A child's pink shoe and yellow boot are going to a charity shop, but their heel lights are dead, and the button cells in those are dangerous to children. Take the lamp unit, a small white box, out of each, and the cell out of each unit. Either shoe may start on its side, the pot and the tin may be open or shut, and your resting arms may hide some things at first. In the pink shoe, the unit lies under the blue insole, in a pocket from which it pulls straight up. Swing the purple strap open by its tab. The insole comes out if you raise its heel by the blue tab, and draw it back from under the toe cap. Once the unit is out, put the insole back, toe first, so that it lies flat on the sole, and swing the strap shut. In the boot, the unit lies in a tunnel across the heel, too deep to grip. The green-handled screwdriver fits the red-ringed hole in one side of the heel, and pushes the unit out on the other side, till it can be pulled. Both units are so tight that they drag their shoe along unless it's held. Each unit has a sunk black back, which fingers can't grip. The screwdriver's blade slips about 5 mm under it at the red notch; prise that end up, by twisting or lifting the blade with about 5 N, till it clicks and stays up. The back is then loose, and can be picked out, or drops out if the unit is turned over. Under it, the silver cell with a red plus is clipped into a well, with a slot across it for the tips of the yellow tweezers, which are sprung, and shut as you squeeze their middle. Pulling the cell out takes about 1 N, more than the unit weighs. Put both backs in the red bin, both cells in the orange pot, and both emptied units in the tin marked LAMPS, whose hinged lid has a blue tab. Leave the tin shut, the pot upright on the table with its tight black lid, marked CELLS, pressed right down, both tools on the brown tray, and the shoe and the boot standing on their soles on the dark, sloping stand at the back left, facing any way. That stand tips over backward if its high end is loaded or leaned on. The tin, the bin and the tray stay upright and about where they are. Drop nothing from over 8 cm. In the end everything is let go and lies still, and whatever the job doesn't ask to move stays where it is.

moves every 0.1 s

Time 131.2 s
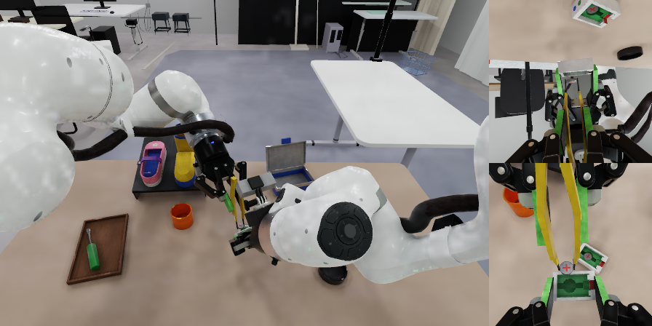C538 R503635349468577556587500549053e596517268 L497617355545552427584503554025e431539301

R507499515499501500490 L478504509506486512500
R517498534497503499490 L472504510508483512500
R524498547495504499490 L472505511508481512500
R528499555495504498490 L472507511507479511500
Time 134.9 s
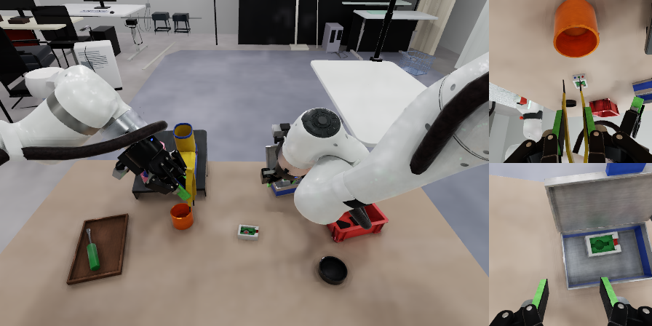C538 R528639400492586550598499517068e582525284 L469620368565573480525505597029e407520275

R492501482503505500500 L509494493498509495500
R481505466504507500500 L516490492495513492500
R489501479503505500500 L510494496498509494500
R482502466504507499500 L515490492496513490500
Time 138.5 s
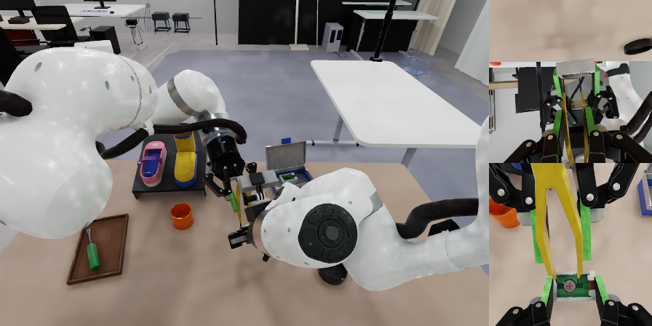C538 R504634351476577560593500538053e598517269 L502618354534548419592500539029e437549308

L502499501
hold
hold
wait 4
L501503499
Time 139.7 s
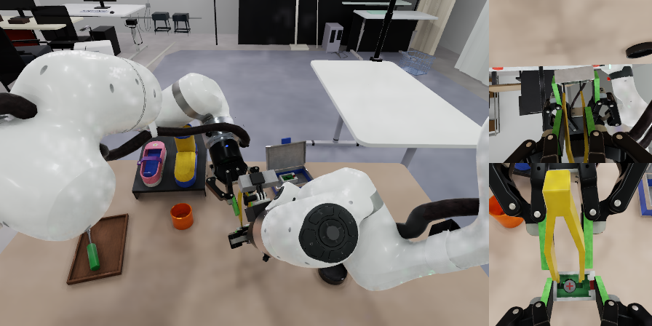C538 R504634351476577560593500538053e598517269 L502621353532550419593499537029e438550308

L500506499
L501504499
hold
L500501500500500500495
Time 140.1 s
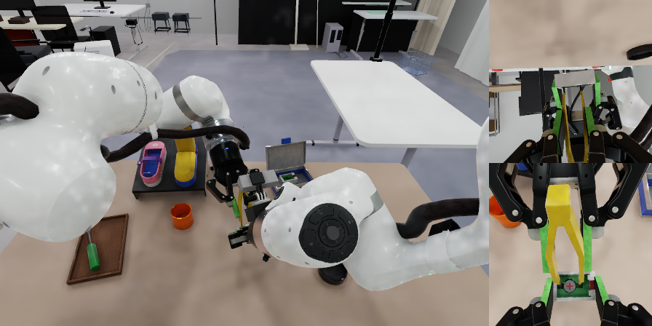C538 R504634351476577560593500538053e598517269 L502622353532550419593499537029e438550307

L500501500500500500495
hold
hold
L500498500
L500495501
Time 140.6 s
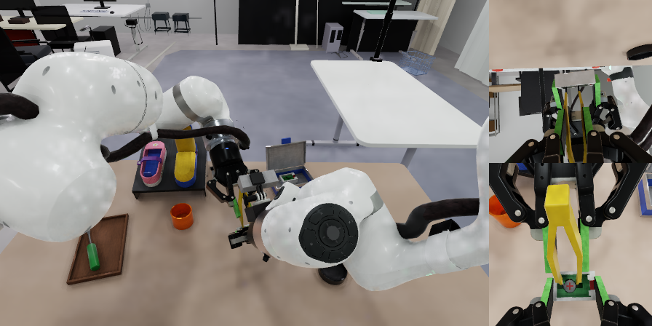C538 R504634351476577560593500538053e598517269 L502622353532550419593499537025e438550308

L499491502
L498488503
L497485505
L497484507
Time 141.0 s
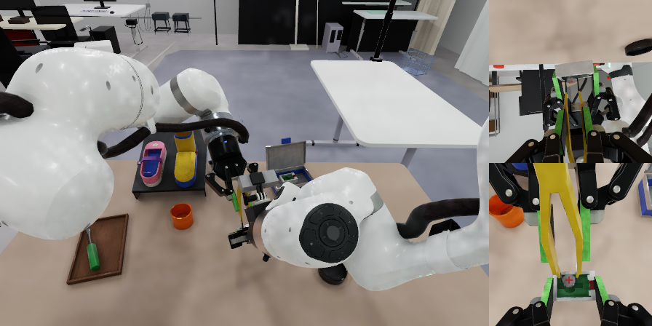C538 R504634351476577560593500538053e598517269 L501617355532550420593499537025e437550308

L499489504
L500497501
L501501499
hold
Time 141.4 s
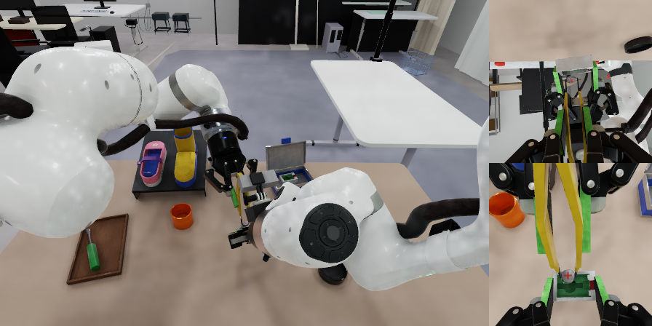C538 R504634351476577560593500538053e598517269 L501616355532550419593500537025e436550308

L501498500
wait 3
L496500502501497502500
L492501503502495504500
R503500506499501500490 L481503506506489508500
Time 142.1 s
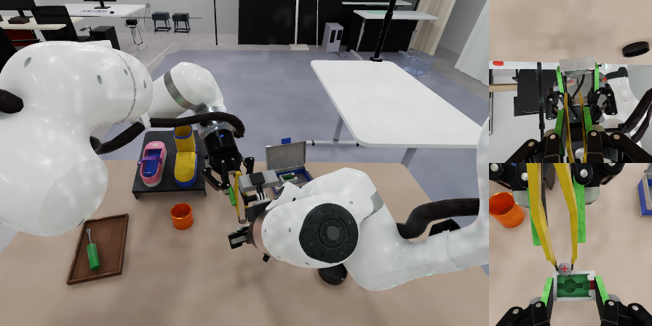C538 R505634351476577560593500537053e598517269 L499616357535553423590503543025e435546306

R507500512498501499490 L475505508509484512500
R516499528495500498490 L470506508510481513500
R523499539493501499490 L470507508509479512500
R528499549493501499490 L470509510509478511500
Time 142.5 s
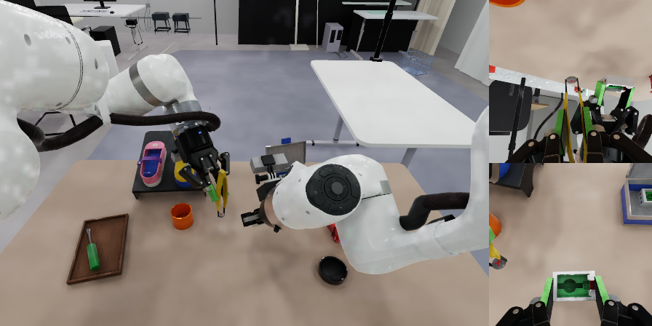C538 R513634364479581555594501535053e597518271 L486618362544569443572511568025e428533294

R526501545493501498490 L469508509509477509500
R514501527495501498490 L482503503505487505500
R512500525495500498490 L483505504505487503500
R512500520496500499490 L491506507503491503500
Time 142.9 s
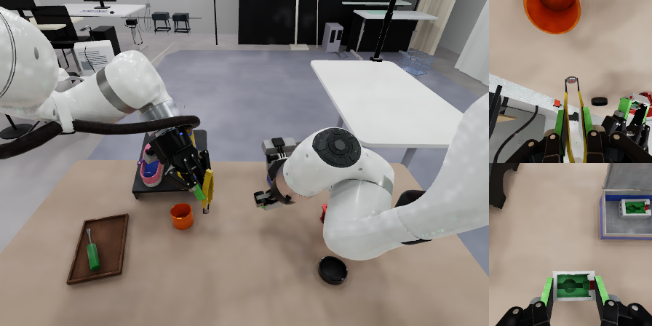C538 R521634377482586549594500533053e593519273 L478619366550577460553510584025e419525284

R519499533496501499490 L480505506505486503500
R512500523497501499490 L487501503502490503500
R518502533495501498490 L480504506505485502500
R524502542493501498490 L475505509505479502500
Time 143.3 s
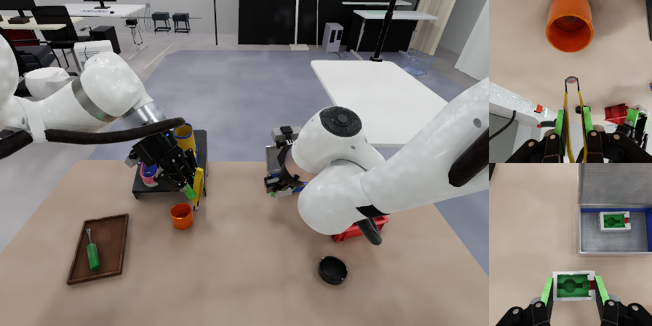C538 R529634390486589544595500531053e587521276 L470621369554581476532507594025e411521277

R531504554492502498490 L467509511507475500500
R526507549493502498490 L469509506505476499500
R514516531495501498490 L480519507504483499500
R510522521497500499490 L489526504503490499500
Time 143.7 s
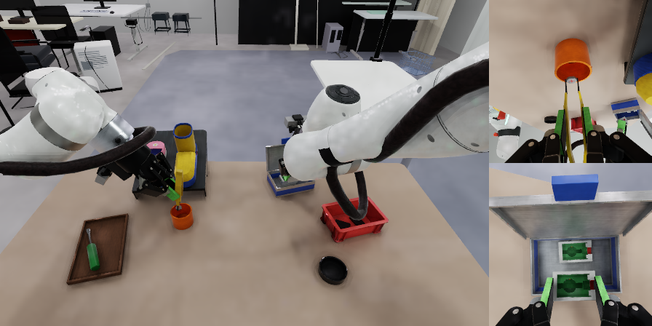C538 R540640407490593535596500528053e580527286 L459626372559581498503500600025e401518269

R502523509 L496527503501496499500
R499520504 L499523503
R498514501 L501515502
R499510500 L500512502
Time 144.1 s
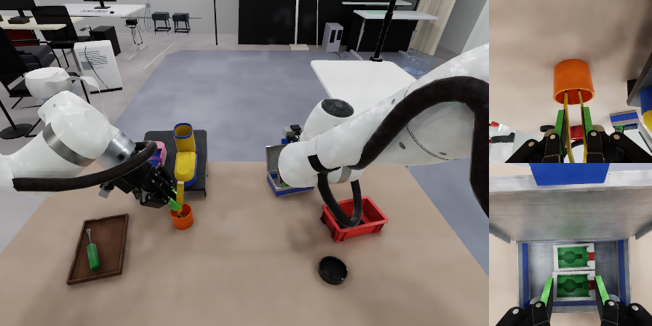C538 R540648408490593535596500528053e576531290 L459635373560580500501500600025e405519273

R501504501501500500514 L500506501
R500500501501500500509 L500502501
R500499501500500500509 L500500501501500500504
hold
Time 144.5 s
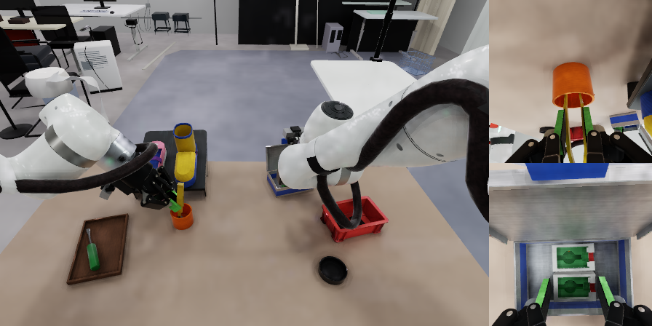C538 R540649409490593535596500528062e576531291 L459636373560580500501500600027e406519273

hold
hold
hold
hold
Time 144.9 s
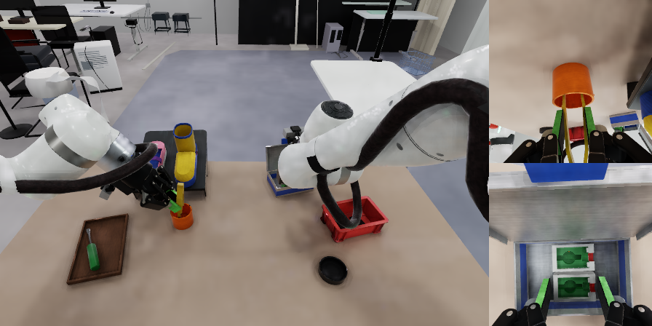C538 R540649409490593535596500528062e576531290 L458636373560580500501499600029e405519273

R500492500 L500492500
R500483500 L500483500
R499467501 L499472500
R499458503498500500500 L498468499
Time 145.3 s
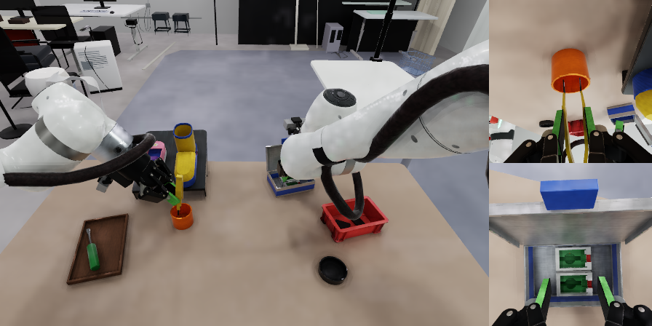C538 R540642410489593535596500528062e578529288 L459629373560580501500498600029e402518270

R496454514493500498460 L492477496505503506500
R494455524490500496460 L485488494510506511500
R490455533489500496460 L478495490516509516500
R489457534489500496460 L471495489520512519500
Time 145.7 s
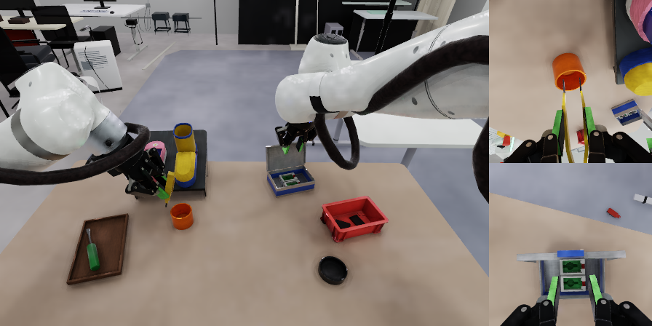C538 R537620420494597523596500528036e577532293 L452622371546588511515481597029e392518259

R488469535492500498460 L468495489520513522500
R487480538495500499469 L468498488519513523500
R489499534499500500478 L468500490518513525500
R490508529502500501487 L468500489517513525500
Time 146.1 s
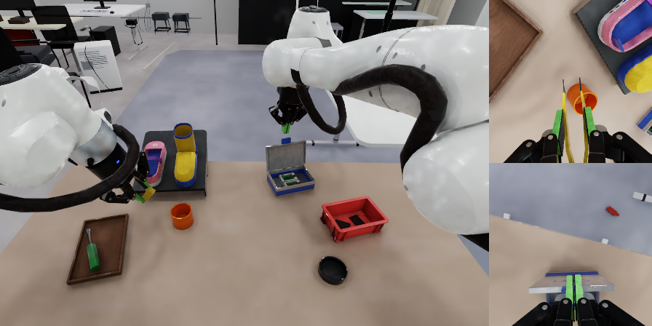C538 R533614435495598518596500528002e573545307 L439621367519593530545464582029e387518245

R495515509 L467502489515513526500
R500518492 L467503490514513526500
R505509479499499500500 L469511491513512527500
R507497475498499500500 L469517491513511527500
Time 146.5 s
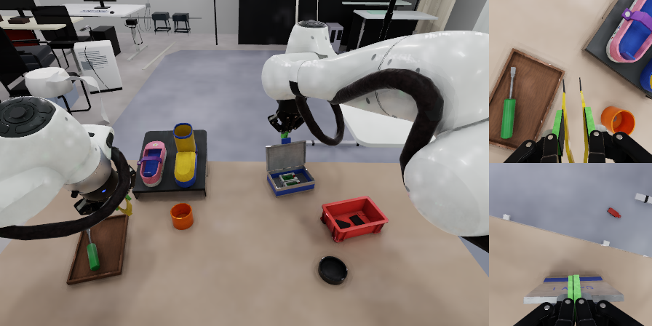C538 R533620432494598518596500528000e573544305 L426624362492588547573473563029e393519233

R509494472495500499500 L472529492511510526500
R510500470493500498500 L474536493509510524500
R510508467492500497500 L478540495507508521500
R510510464491500497500 L481540497506506519500
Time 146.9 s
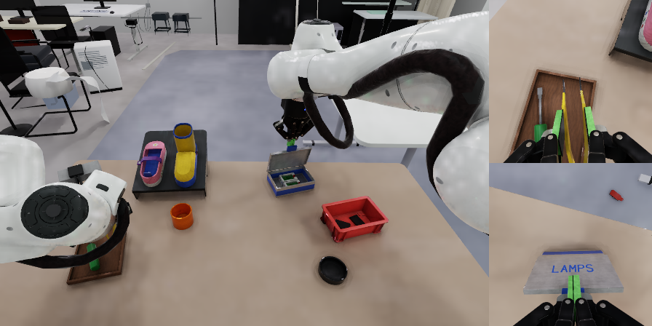C538 R537621419497600508596500528000e575538300 L416639358471575559587494550029e408518236

R511515465492500497500 L488532499504504513500
R510519469493500497500 L494525502503502507500
R508527474496500499500 L496514504
R506530477 L498508503
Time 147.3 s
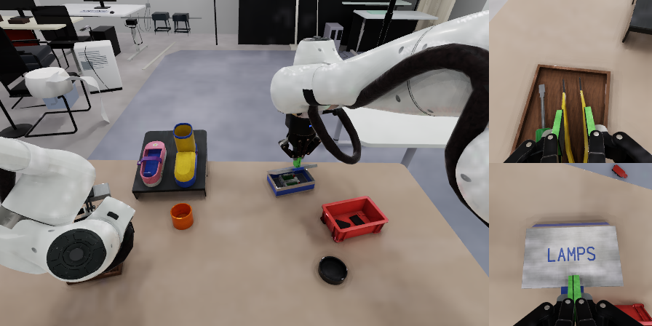C538 R541630407500600499596500528000e576534297 L413648358467571562588501547029e412517247

R504527484 L500501502
R502523488 L499500502
R500516495 L498500501500500500509
R501513497 L498501501500500500509
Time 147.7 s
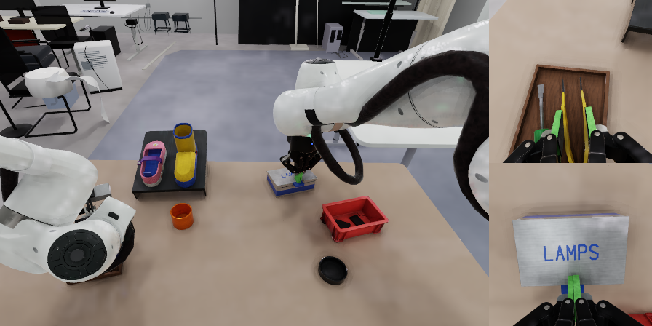C538 R542639403500600499596500528000e577533295 L413648358467571562588501547034e412517248

R500509499 L499501501500500500508
R499507499
R499505499
R499505500
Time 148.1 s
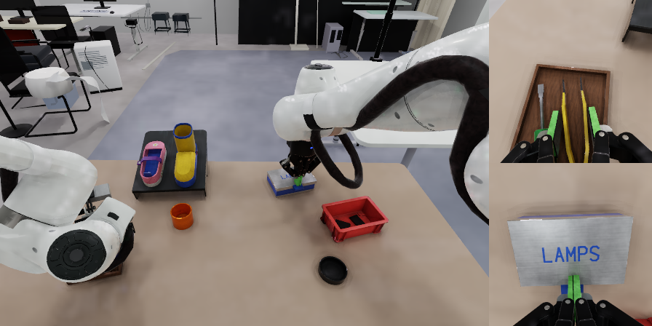C538 R542641402500600499596500528000e576534295 L413649358467571562588500547038e412517248

R499504500
R499504500 Le505501500
R499497500 Le505501499
R499490500
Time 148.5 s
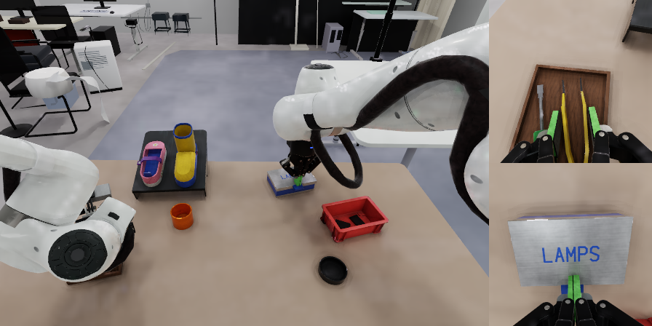C538 R542641403500600500596500528000e577533295 L413649359467571562588501547038e413517249

R499490499
R500494498
hold
hold
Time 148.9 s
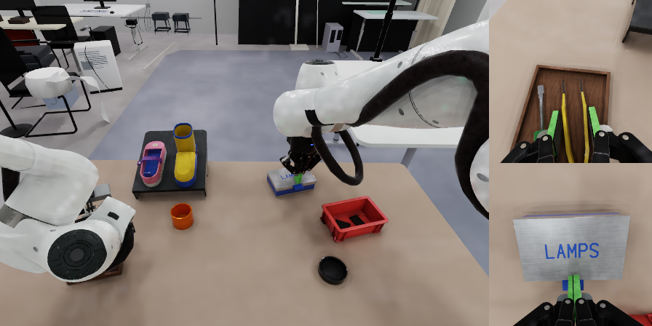C538 R542639402500600499596501529000e577533295 L413649358467571562588500547038e413517248

hold
hold
R500493499 L500492499
R500486498 L502485497
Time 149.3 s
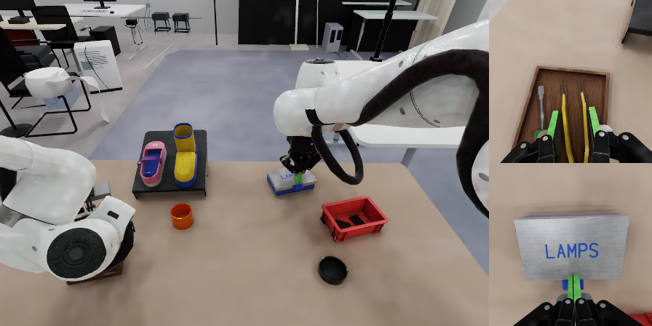C538 R542637402500600500596501528000e578532294 L413647358467571562588501547038e413518246

R501487491500496499540 L508480494497501500500
R503495484500492499540 L513483492494502499500
R505503470500483500540 L523486493487504497540
R508503460500475501540 L531489493482506497540
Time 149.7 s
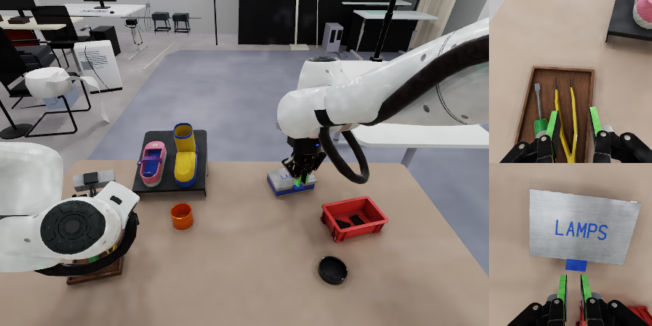C538 R543635394501600499588500547025e582528288 L420640356471578556591504542046e411519236

R510501451500472501540 L538490491478508496540
R511502450500471500540 L542488490477509495533
R511504449501470500540 L541488490478509494523
R510504450501470501538 L539489492479508494513
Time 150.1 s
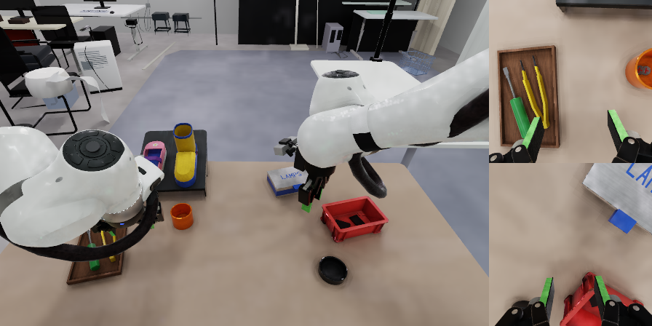C538 R547636373501600500558500581059e595520276 L437634352483593533596508528083e400518239

R511504449500470501529 L538490492480509493500
R511505450500470500521 L539489492480509493500
R510509451500471500512 L535489492482509493500
R510512450500471501500 L534490493484508493500
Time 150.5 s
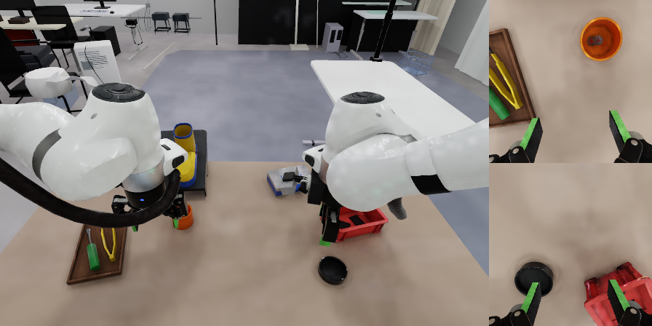C538 R551639351501600499516500599084e608516264 L453630349496600509599503513085e399517248

R510518455500473501500 L523494495489505495500
R509521459501476501500 L514497497492504497500
R505517472500483500500 L506499498496502499500
R503510483500490500500 L502500499
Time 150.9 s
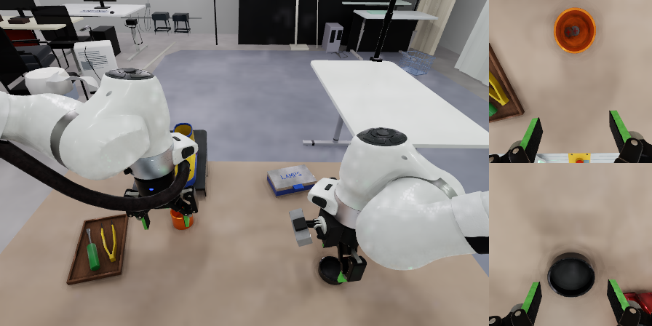C538 R554646337501600500486500599084e615516258 L458628348500600500600500508085e400516253

R501502495500496500500
R501501497 L500501498
hold
hold
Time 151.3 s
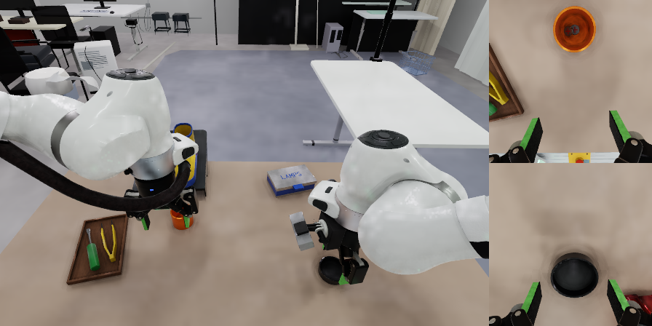C538 R554646336501600500483500598084e616516258 L458628348500600500600500508085e400516253

hold
hold
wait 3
R500508501
R500516502
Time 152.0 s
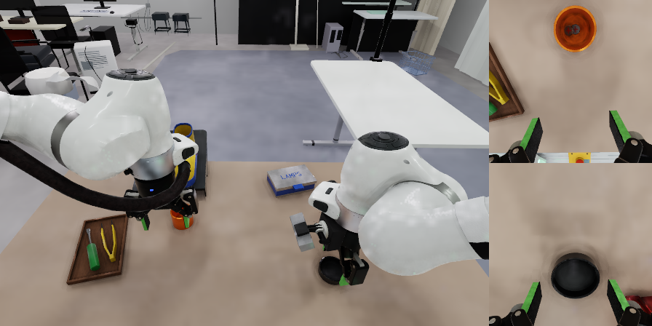C538 R555647335501600500483500599084e616516258 L458628348500600500600500508085e400516253

R499519502
R498515501
R498506500499500501460
R500502501499500501460
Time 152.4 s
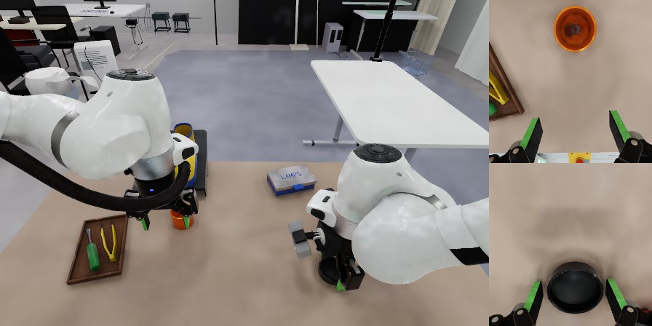C538 R555653336500600500483500599076e612516261 L458628348500600500600500508085e400516253

R500501501500500501460
R499501500500500500460
R499493500500500500460 L503499502501500497500
R499485500500500500460 L505498504502499494500
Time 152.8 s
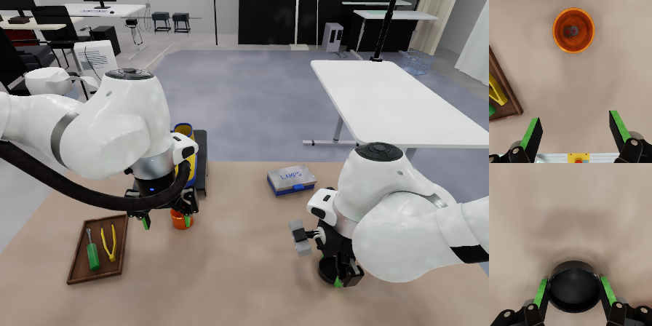C538 R554651336500600500483500599065e613516261 L459628349502600501600498509085e400517253

R491480506498499506460 L512496508504498486500
R485481511496499512490 L517495510505498480500
R476484517494499519490 L521494513506498476500
R471483520494499522490 L522494513506498475500
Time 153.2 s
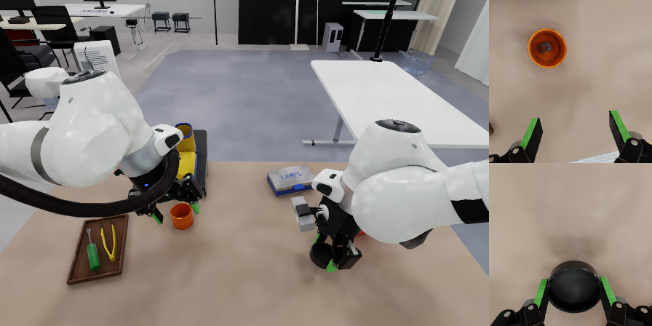C538 R547643341479598494482502598065e616516262 L466625354530595508594469511085e396517252

R468483522494498524490 L523492514506498475500
R469483522494498523490 L522492514506498475500
R469483522494498523490 L523492515506498474500
R469482522494498523490 L523493515506498474500
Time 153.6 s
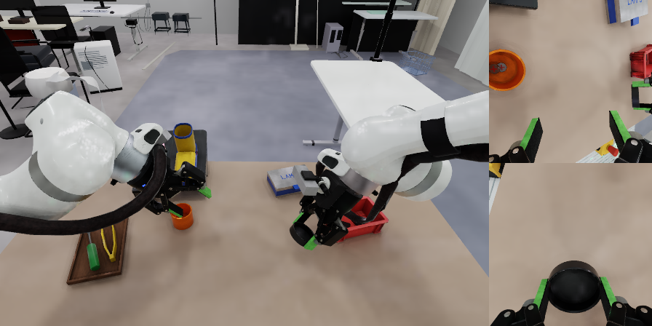C538 R534635350448584486479503598065e612517269 L476621360562576516576436510085e391517256

R470482523494499523490 L522493516505498475500
R469482523495499524490 L523491517505498475500
R469482523495499524490 L522490518506499475500
R470482523495499523490 L521491517506498475500
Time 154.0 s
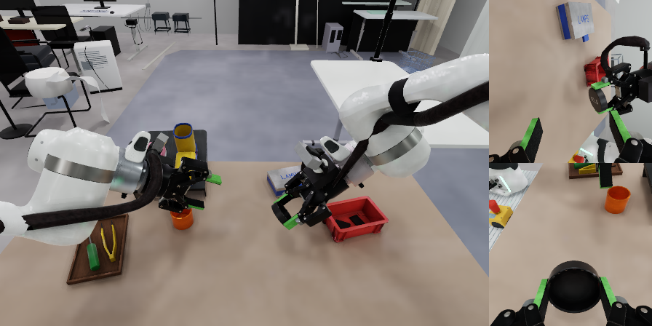C538 R523628357425563480477504597065e597519275 L484618365583551521551414507085e393518263

R470481524496499523490 L521491517505498474500
R471481524496499524490 L521492517505499475500
R471482523495499524490e472525535 L519494517505499477500
R471482524495499523490e479526536 L518493516504499478500
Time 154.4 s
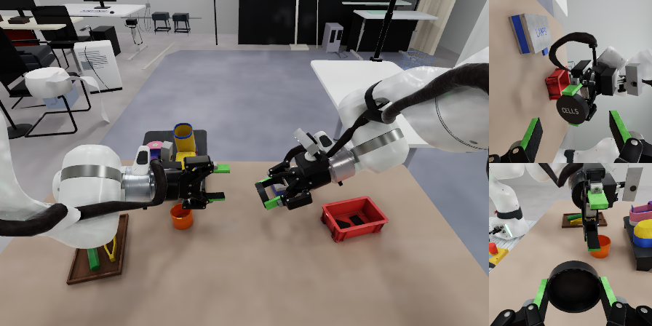C538 R511620366409532475474502597065e578528287 L494614372596517524517401502085e407519273

R472481523495500522490 L512495511503499485500
R473482521496500521490 L506498507502499491500
R480490515497500515490 L501496503501499496500
R489493511498500509490 L499499501
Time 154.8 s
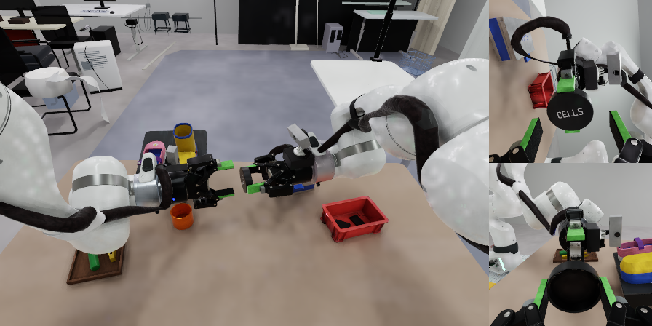C538 R500614374404504474474501596065e572538299 L498612374597500525500400500085e417522278

R496494506499500504490 L498501501
R499496503
hold
hold
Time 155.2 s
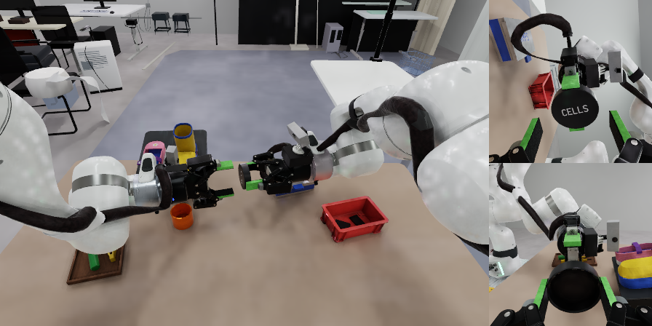C538 R499613375404501474474501596065e572539300 L497612374597501525501400500085e417522278

hold
hold
hold
hold
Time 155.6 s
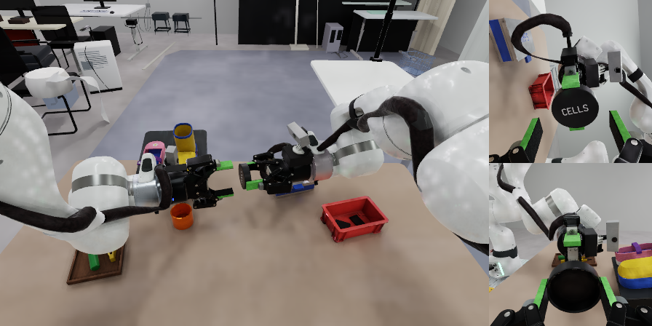C538 R499613376404500474474501596065e572539300 L497612375597500525500400500085e418522279

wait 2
L509500503
L518500506
L520501507
L516502506
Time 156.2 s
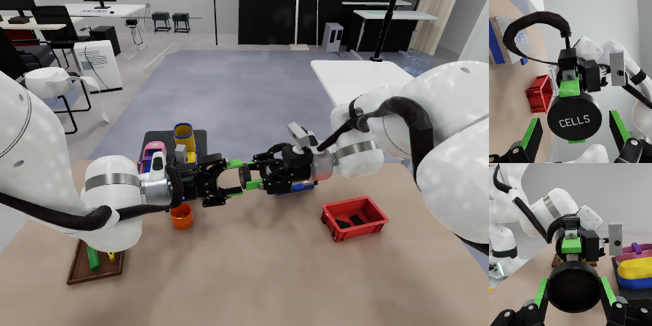C538 R499613376404500474474501596065e572540300 L503612376597500525500400499085e421523279

L506500503
L502501502
L500501501499499500460
L500501501499499500460
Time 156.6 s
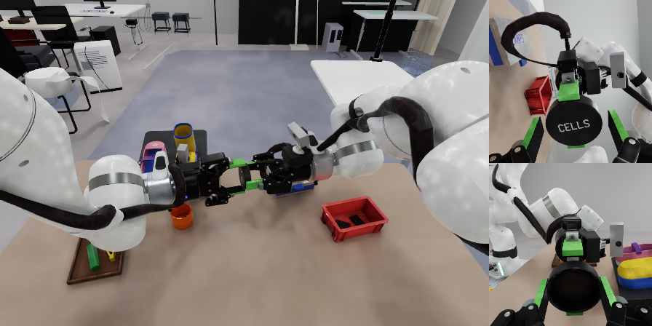C538 R499613376404500474474501596065e572540300 L504612377597500526500400500077e421524279

L501501500500500501460
L501501500500500501460
L501501500500500500460
L500501500500500500460
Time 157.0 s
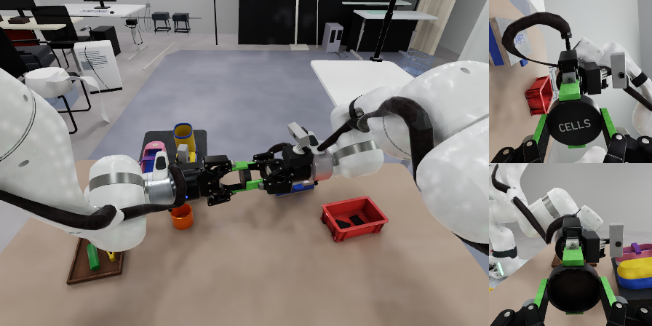C538 R499613376404500474474501596065e572540300 L504612377597500526500400500065e421524279

L501500500500500500460
hold
R500500500500500500522
R500500500500500500522
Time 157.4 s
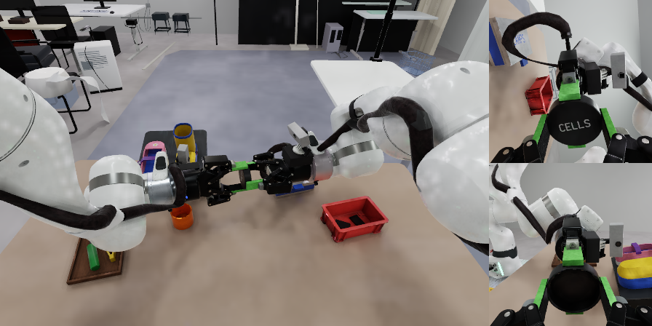C538 R499613376404500474474501596069e572540300 L505612377597500526500400500065e422524279

R500500500500500500522
R501501500501500500516
R509501502501501500507 L498500501
R516501504
